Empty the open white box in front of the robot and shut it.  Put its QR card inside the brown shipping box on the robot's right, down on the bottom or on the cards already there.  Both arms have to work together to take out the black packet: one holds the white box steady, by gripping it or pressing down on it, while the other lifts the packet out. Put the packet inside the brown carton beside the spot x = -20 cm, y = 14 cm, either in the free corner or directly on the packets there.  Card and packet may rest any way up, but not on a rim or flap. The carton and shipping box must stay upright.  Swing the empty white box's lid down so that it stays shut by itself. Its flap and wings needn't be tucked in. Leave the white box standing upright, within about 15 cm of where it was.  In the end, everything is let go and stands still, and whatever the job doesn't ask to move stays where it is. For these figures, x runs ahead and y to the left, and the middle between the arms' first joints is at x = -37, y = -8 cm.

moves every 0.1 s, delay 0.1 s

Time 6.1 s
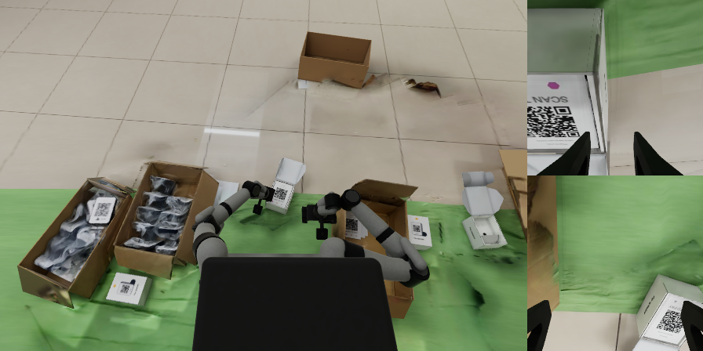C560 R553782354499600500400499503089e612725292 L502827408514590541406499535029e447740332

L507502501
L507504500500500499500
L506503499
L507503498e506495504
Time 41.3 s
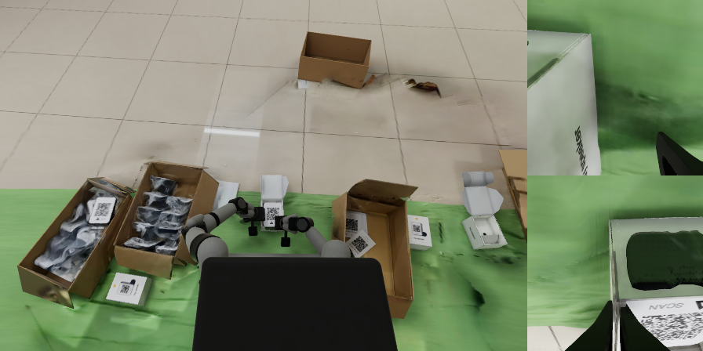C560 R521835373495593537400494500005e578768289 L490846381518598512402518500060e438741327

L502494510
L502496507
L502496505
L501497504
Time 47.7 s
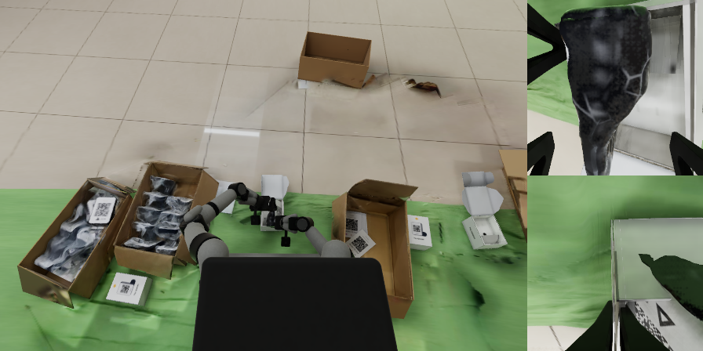C560 R521835373495593537400494500004e578768290 L505822384550587502415548521079e438735330

L507507500
L510506498
L508507500
L508507501
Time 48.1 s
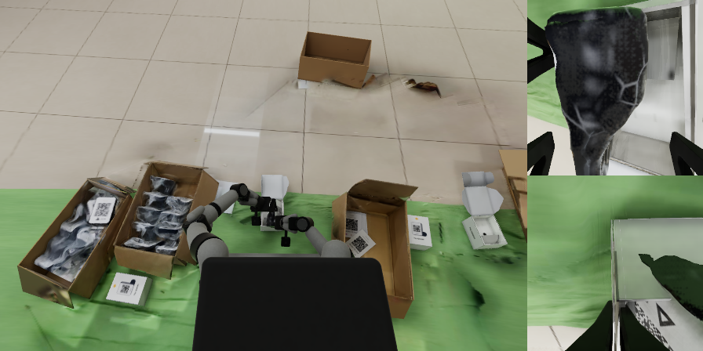C560 R521835373495593537400494500004e578768290 L506825384549587501415548522079e440736331

L508504500
L507503500501500499494
L506505501501500499494
L506506501
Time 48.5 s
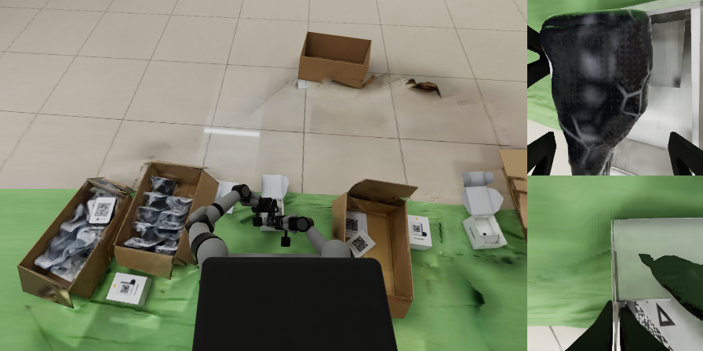C560 R521835373495593537400494500004e578768290 L508827384549587501415547522074e442737331

L507505501
L507503502
L506503502
L506504502
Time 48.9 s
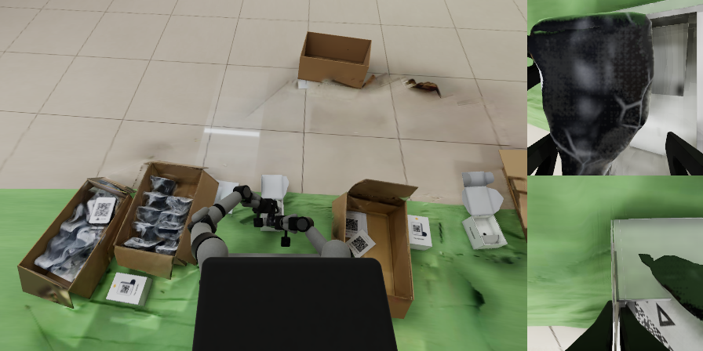C560 R521835373495593537400494500004e578768290 L509829383549587501415547522073e444738331

L505503502
L506502502501499499489
L506503502501499499489
L506504502501499499495
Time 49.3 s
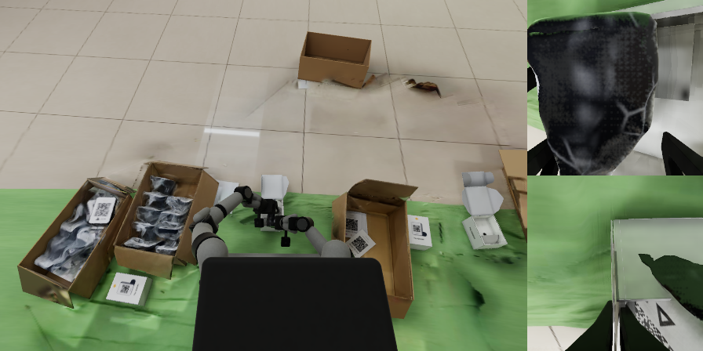C560 R521835373495593537400494500004e578768290 L509830383549587501415547522064e445739331

L506504502
L506504502
L506503502
L506503501
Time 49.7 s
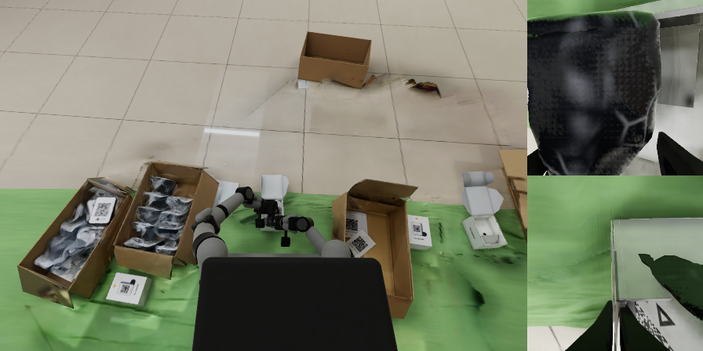C560 R521835373495593537400494500004e578768290 L510832384549587501415547522061e447740332

L505501501500499498460
L504500502501499498460
L503500502501500499460
L503500502501500499460
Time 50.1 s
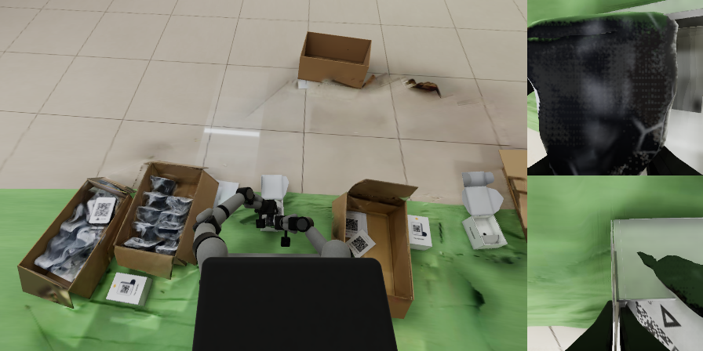C560 R521835373495593537400494500004e578768290 L511833383549587501415548522043e447741332

L503500502501499499460
L503499501501499499460
L502500501
L503500501
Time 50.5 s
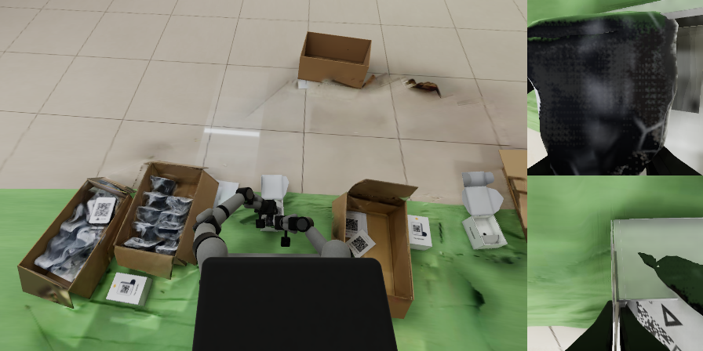C560 R521835373495593537400494500004e578768290 L511833384550587501415548522043e447741332

L502500501
L502500501
L502500501
hold
L502500501
L502500501
L498492501
L495483501
L493476501
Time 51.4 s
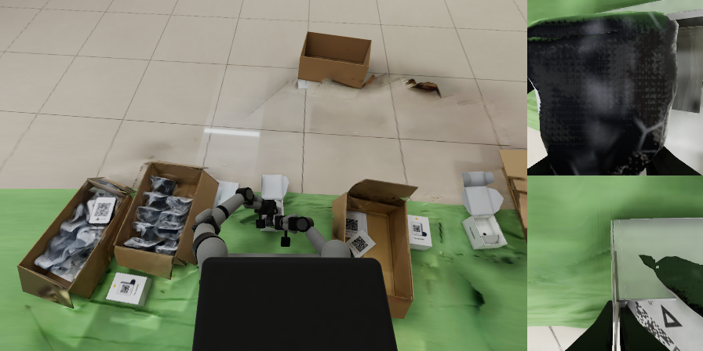C560 R521835373495593537400494500004e578768290 L511832384550587502415548521043e446740331

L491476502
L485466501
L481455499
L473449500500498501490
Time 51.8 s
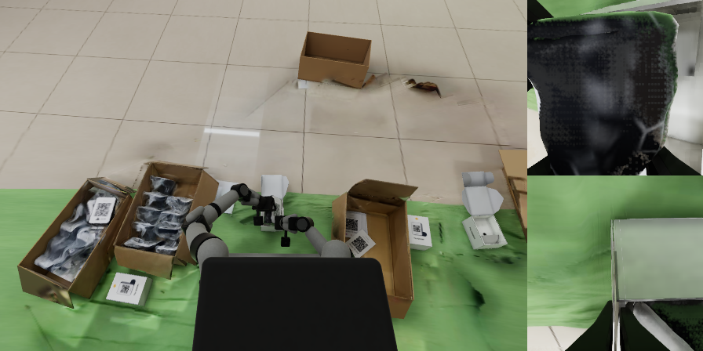C560 R521835373495593537400494500004e578768290 L508820384551586503416550521039e437734330

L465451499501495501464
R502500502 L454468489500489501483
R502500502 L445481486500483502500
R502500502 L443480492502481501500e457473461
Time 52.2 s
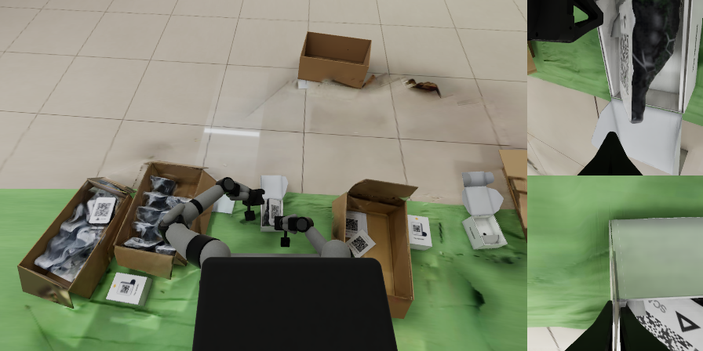C560 R521835372494593537400494500005e578768290 L496801384552585510415551512000e422721324

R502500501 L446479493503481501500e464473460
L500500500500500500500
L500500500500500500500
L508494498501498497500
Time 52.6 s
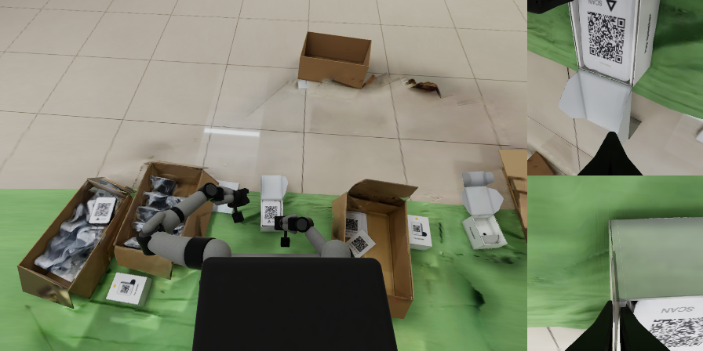C560 R520835372494593537400494500005e578768290 L484796384550584521414551501000e412715314

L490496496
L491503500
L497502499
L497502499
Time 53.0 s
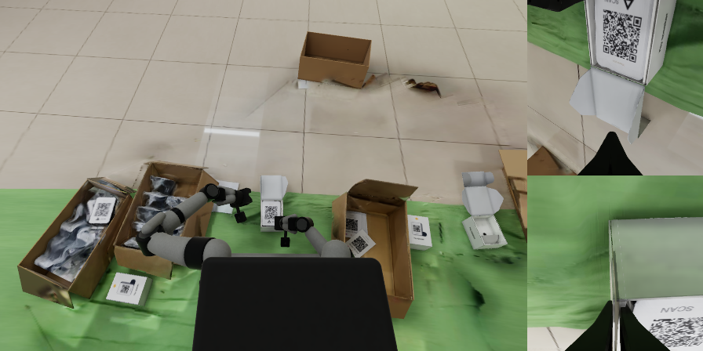C560 R520835372494593537400494500005e578768290 L485794383552583522415553500000e412715314

L498502499
L499507499500500504540
L501511499501500506540
L504516498501500509537
L508518498501500510517
L511524497502501513505
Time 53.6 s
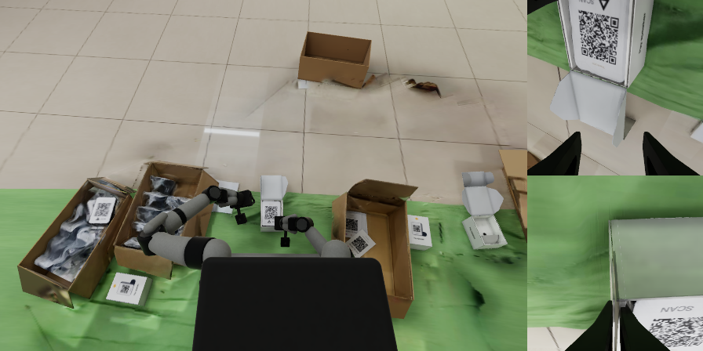C560 R520835372494593537400494500005e578768290 L483800383541588524410543499043e413716315

L512529498503501515500
L513532495502501516500
L512532496502500516500
L511532497503499516500
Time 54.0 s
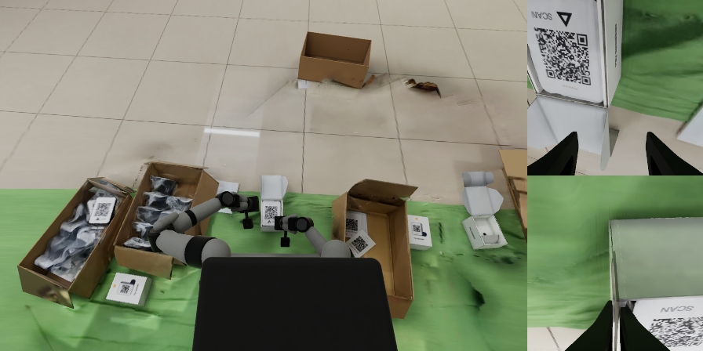C560 R520835372494593537400494500005e578768290 L486812382520594527402521500046e418723318

L512533497503500516500
L512531496501500512500
L510528498501500508500e517526503
L506521499501500504500e511520500
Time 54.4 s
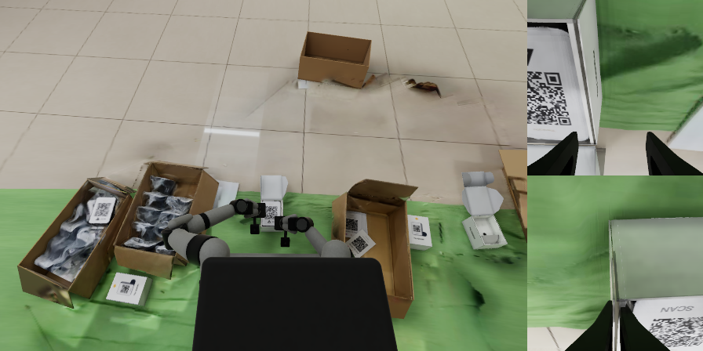C560 R520835372494593537400494500005e578768289 L489825381500595531400500500046e425731322

L505518497
L503510500
L504506502
L505502502
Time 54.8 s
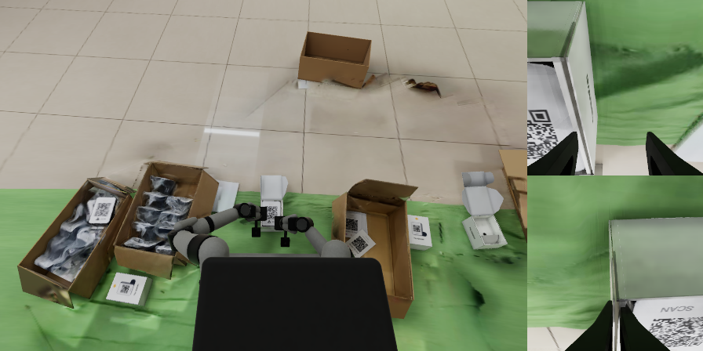C560 R520835372494593537400494500005e578768289 L489832380496595531400496500046e428736322

L504500501
L504498502
L504498502
L504498502
L504498502
L503499502
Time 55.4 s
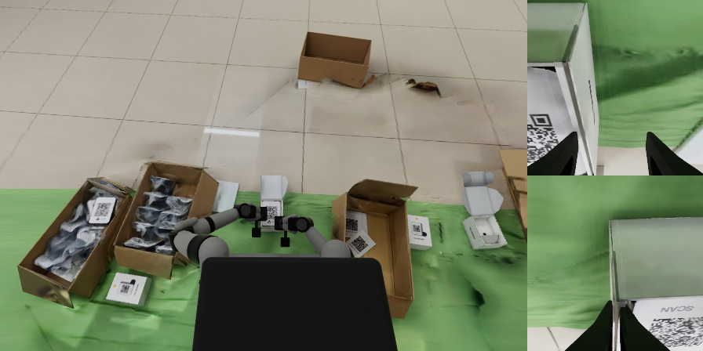C560 R521835372494593537400494500005e578768289 L489832380497595531400497500046e428737322

L503499501
hold
hold
hold
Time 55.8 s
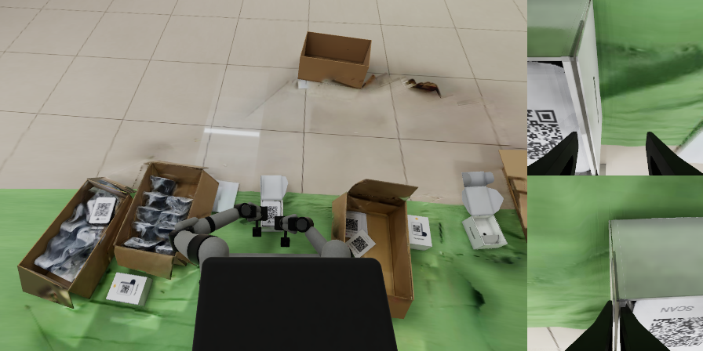C560 R521835372494593537400494500005e578768289 L490832381498595531400498500046e428737322

L503501500
L505502500499500498500
L504504500
L502506499
L502507498
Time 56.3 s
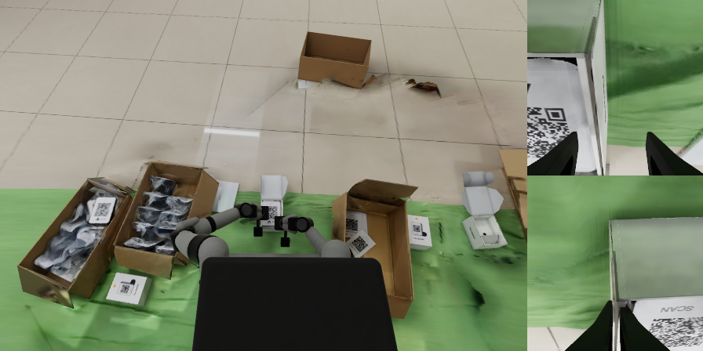C560 R521835372494593537400494500005e578768289 L492833381500595531400500499046e429738322

L501506498
L500504499
L500502499
L502501498
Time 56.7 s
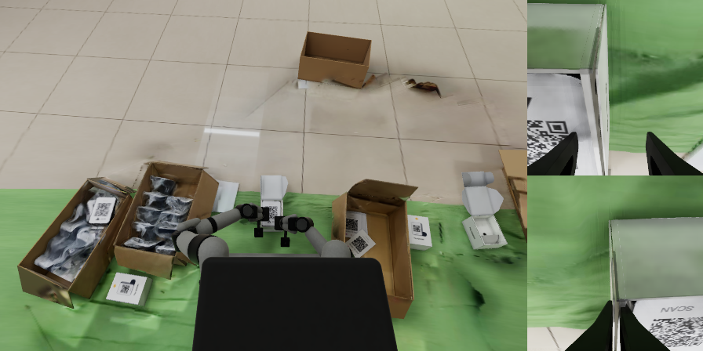C560 R521835372494593537400494500005e578768289 L492834381500595531400500500046e430739322

L503501497
L504501496
L505501495
L505501495
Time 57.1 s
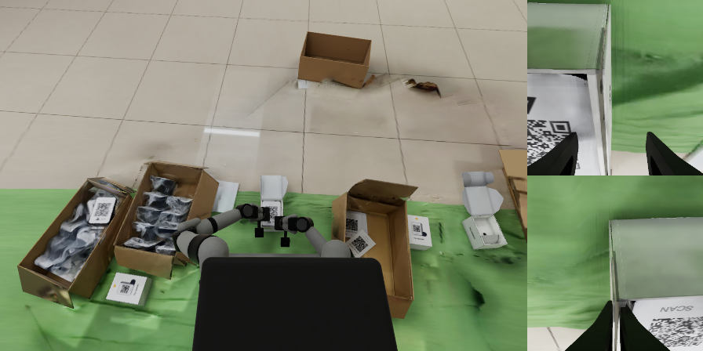C560 R521835372494593537400494500005e578768289 L493834381500595531400500499046e430739322

L505501495
L505501495
L504501494
L503500495
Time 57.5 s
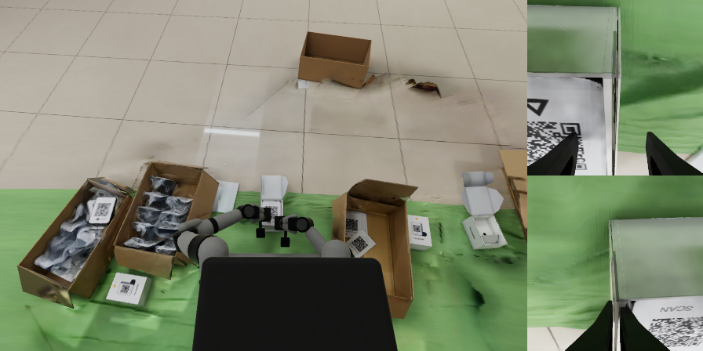C560 R521835372494593537400494500005e578768289 L495834380500595531400501499046e431740322

L501501496
L500501497
L500501497
L500501497
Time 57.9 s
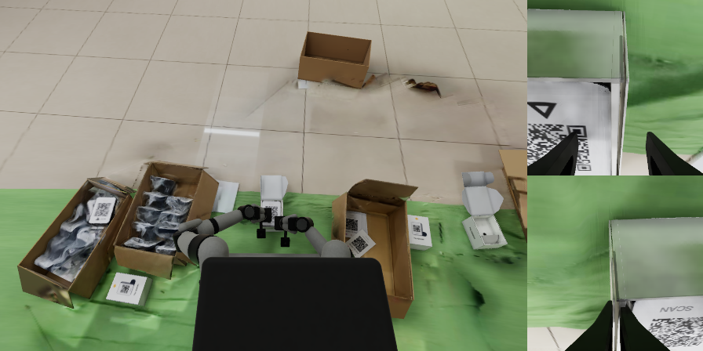C560 R521835372494593537400494500005e578768289 L495834379500595531400501499046e431740322

L500500497
L500500498
hold
hold
